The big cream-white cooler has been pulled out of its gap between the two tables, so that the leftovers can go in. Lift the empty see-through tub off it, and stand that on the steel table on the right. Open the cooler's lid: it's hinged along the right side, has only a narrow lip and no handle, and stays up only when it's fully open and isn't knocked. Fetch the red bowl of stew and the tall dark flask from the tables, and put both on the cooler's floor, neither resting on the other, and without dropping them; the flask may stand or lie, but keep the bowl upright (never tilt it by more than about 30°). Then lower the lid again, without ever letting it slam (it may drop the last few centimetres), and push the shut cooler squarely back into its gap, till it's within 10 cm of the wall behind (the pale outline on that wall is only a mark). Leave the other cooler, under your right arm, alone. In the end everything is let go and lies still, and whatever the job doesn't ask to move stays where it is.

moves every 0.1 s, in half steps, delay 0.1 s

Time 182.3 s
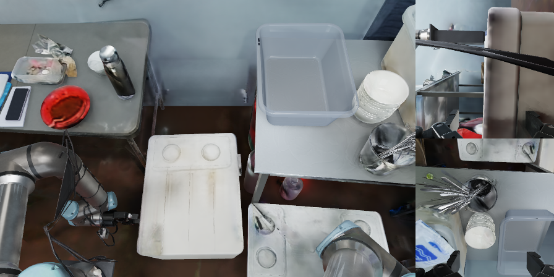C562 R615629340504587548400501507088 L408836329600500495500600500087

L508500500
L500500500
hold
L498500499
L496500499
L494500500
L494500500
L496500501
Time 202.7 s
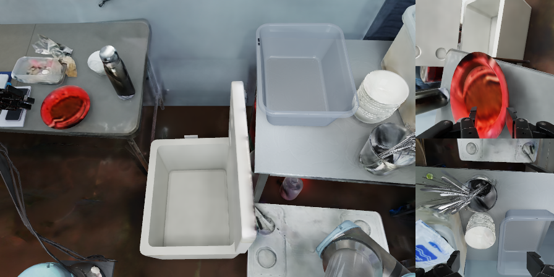C562 R615629340504587548400501507088 L313739422572568510432573491039

L516546500
L516544500
L515540500
L516536500
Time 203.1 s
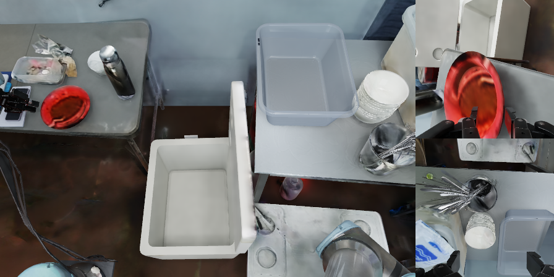C562 R615629340504587548400501507088 L314744422573568509432573492039

L516532500
L519528501
L519524501
L517522502
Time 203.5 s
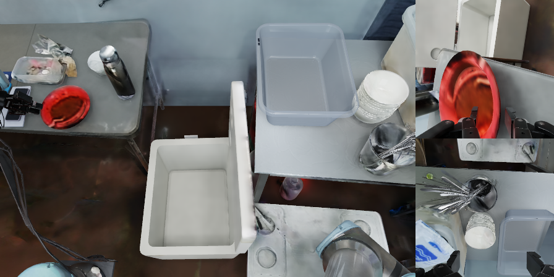C562 R615629340504587548400501507088 L316748422573568509432573492039

L517520502
L515518500
L515516500
L513514501
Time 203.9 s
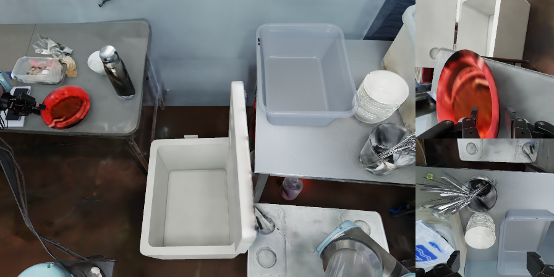C562 R615629340504587548400501507088 L317750423573568509432573492039

L513514501
L511512501
L510512499
L510510499
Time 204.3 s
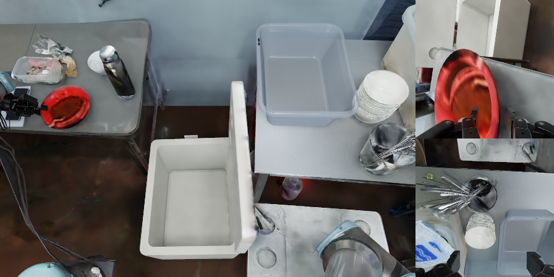C562 R615629340504587548400501507088 L318751423573568509432573492039

L508510500
L508508500
L508508500
L508508500
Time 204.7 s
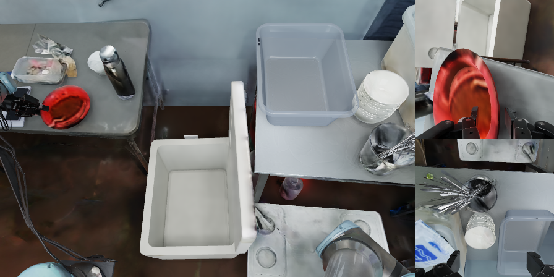C562 R615629340504587548400501507088 L319752423573568509432573492039

L508508500
L508508500
L508508500
L508508500
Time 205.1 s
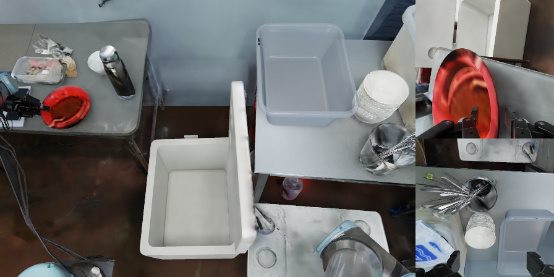C562 R615629340504587548400501507088 L320753423573568509432573492039

L508508500
L508508500
L506506500
L506506498
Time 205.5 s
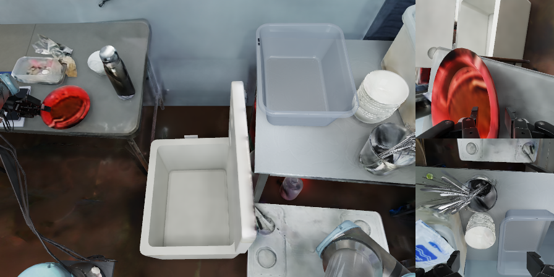C562 R615629340504587548400501507088 L320754423573568509432573492039

L504504499
L504502499
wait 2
L502500499498500501460
L500500500500500500460
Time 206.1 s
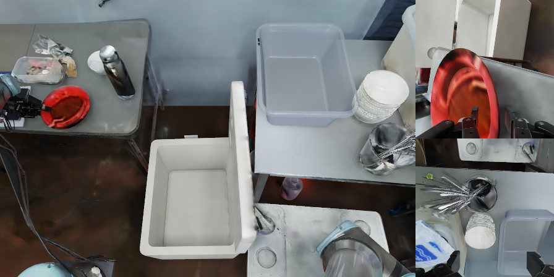C562 R615629340504587548400501507088 L321754423573568509432573492039

L500500500500500500460
hold
L498500501500500500471
L498500501500500500486
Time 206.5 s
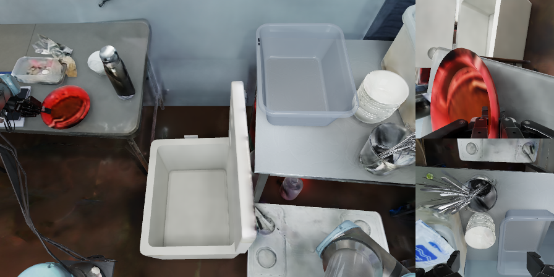C562 R615629340504587548400501507088 L321754423573568509433573492005

L498500501500500500495
L498500501500500500495
L498500501500500500495
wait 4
L499482498
L501462498
L512442492
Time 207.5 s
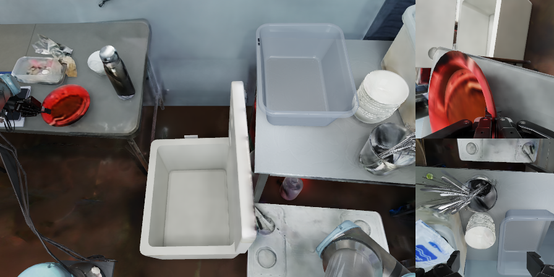C562 R615629340504587548400501507088 L321754423573568509433573491005

L525422485
L547412475
L567406465
L580404457
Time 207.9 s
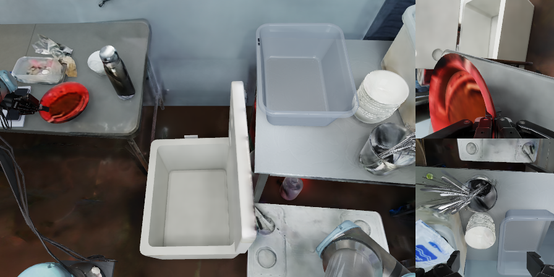C562 R615629340504587548400501507088 L325745420573568509433573491004

L589404453
L570426462
L549448474
L529468486
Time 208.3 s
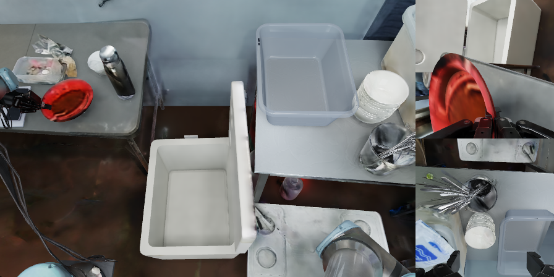C562 R615629340504587548400501507088 L334736415573568509433573491004

L515480494
L508488498
L504490501
L502494501
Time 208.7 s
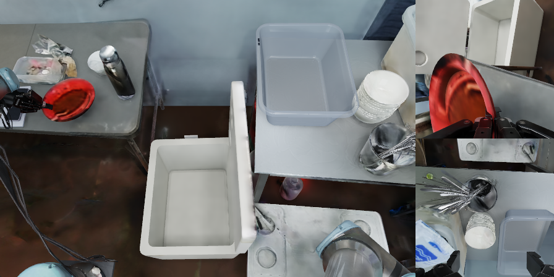C562 R615629340504587548400501507088 L336734414573568509433573491004

L501496502
hold
hold
hold
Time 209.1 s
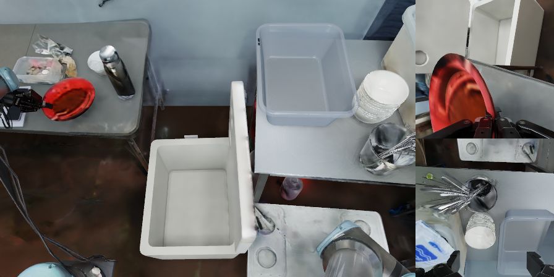C562 R615629340504587548400501507088 L336733415573568509433573491004

hold
L508502492500502500496
L516500483501506502496
L524500475501510502496
L530500467501512502496
L534500464502514501496
L535500461502514501496
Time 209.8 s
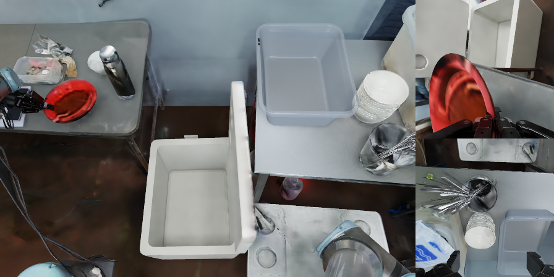C562 R615629340504587548400501507088 L339733412573568507432573494004

L527500470500510500496
L527500470500510500496
L527500470500510500496
L530500467500512500496
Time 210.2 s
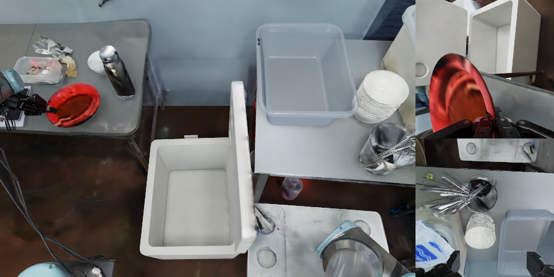C562 R615629340504587548400501507088 L342733408573568504432573498004

L534500464502512501496
L535500461502514501496
L535500461502514501496
L535500461502514501496
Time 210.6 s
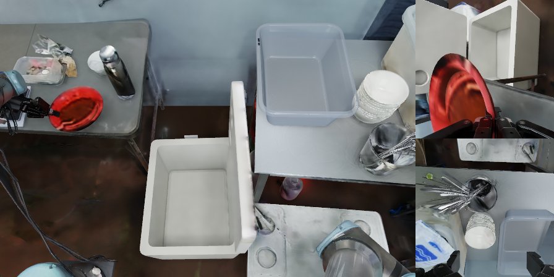C562 R615629340504587548400501507088 L346733404573569501431573502004

L533502462502514501496
L533502462501514502496
L533502462501514502496
L533500462500514500496
